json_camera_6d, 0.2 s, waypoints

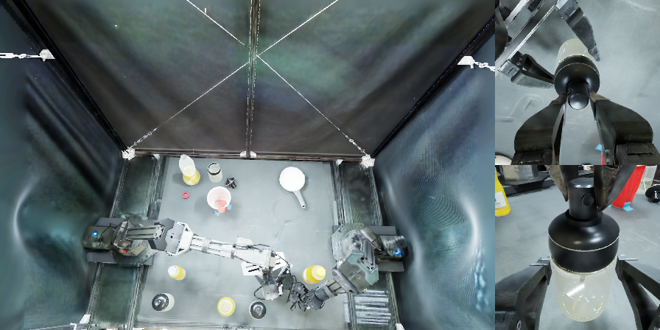R 49 406 1124, -82 -45 36, 57 -74 36, 61. L 52 372 1058, -2 42 91, -97 22 -12, 22. Camera 1250, 2 -44 -90
{"right": {"position": [0.049, 0.406, 1.124], "rotation": [-0.101, -0.498, -0.861, 0.570, -0.739, 0.360], "gripper": 0.061}, "left": {"position": [0.052, 0.372, 1.058], "rotation": [0.247, 0.879, -0.407, -0.969, 0.217, -0.121], "gripper": 0.022}}

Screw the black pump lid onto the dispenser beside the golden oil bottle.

{"right": {"position": [0.048, 0.409, 1.126], "rotation": [-0.116, -0.501, -0.858, 0.568, -0.742, 0.357], "gripper": 0.047}, "left": {"position": [0.050, 0.375, 1.061], "rotation": [-0.064, 0.903, -0.425, -0.998, -0.067, 0.007], "gripper": 0.000}}
